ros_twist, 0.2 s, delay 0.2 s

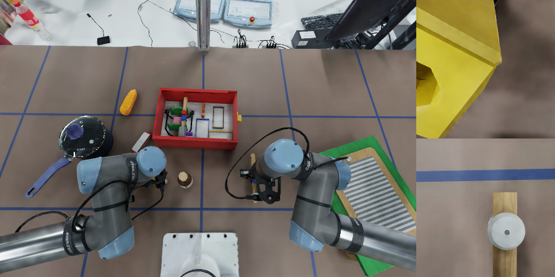R 314 -204 47, 0 0 -100, 3 100 0, 23. L 280 288 43, -11 56 -82, -98 -20 0, 50. Camera 188 -20 788, 36 -1 -93, 0 -100 1

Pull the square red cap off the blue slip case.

right_twist: {linear: {x: 0.000, y: 0.000, z: 0.000}, angular: {x: 0.00, y: 0.00, z: 0.00}}
right_gripper: {position: 0.000}
left_twist: {linear: {x: 0.001, y: 0.038, z: 0.041}, angular: {x: 0.00, y: 0.00, z: 0.00}}
left_gripper: {position: 0.010}
